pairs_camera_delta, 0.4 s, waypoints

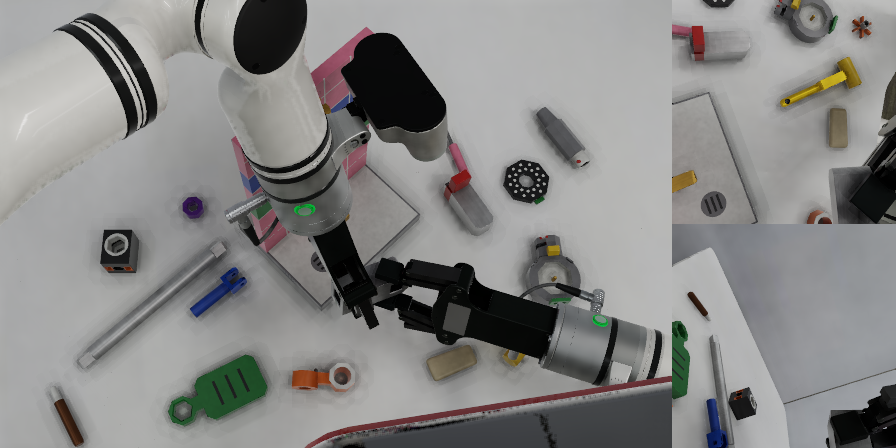R 49 54 696, -94 -28 20, 2 -63 -77, 33. L 14 57 692, 21 53 82, 42 71 -57, 24. Camera 831, 0 -36 -93

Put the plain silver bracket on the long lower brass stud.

R: position x=-4 y=-1 z=+3 rotation rx=-0.7 ry=-0.1 rz=+0.0 grip=+1 | L: position x=+0 y=+0 z=+0 rotation rx=+0.2 ry=+0.5 rz=+0.0 grip=-24
